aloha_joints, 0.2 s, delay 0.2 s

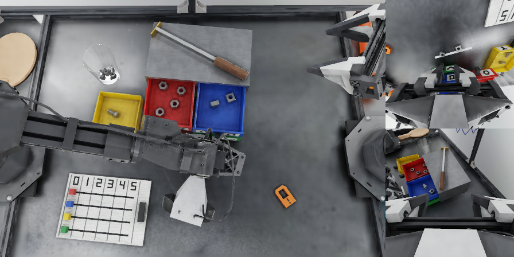R joints -29 -49 47 -3 40 2, 141 -220 265, 40 68 -62, 87 -50 1, 76. L joints -6 29 -10 15 71 95, 2 -20 71, 25 -3 -97, 27 96 3, 31. Camera -127 -1 688, 29 1 -96, 0 -100 -1
[-0.108, 0.500, -0.169, 0.266, 1.236, 1.665, 0.39, -0.511, -0.857, 0.827, -0.047, 0.692, 0.035, 0.94]

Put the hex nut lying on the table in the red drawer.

[-0.129, 0.591, -0.209, 0.285, 1.181, 1.612, 0.39, -0.511, -0.857, 0.827, -0.047, 0.692, 0.035, 0.94]
